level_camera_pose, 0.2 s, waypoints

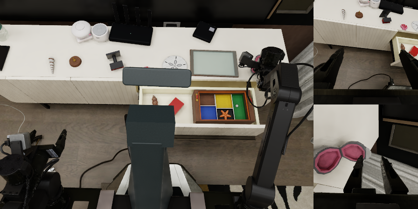R 483 833 552, 32 50 80, 18 -87 46, 34. L -338 693 167, 3 41 91, 99 -14 3, 101. Camera 1069, 1 93 36, 100 -1 0
R621708388532550580518413546034 L415673292503541591599486503101

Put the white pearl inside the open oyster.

R621708388532550580519414547034
